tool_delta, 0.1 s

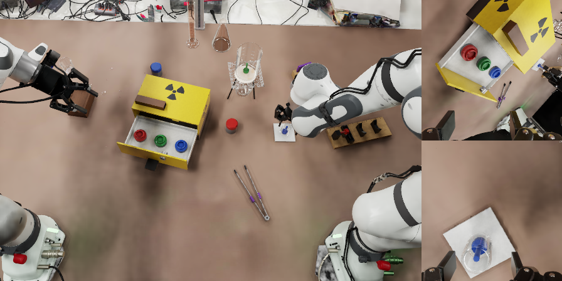R 323 1127 608, 1 100 -1, 87 -1 -49, 66. L -362 912 575, 75 64 -15, 61 -59 53, 65. Camera 1184, 2 90 44, 100 -2 0

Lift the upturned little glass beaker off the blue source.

R503492508501500501500 L500500500500500500499
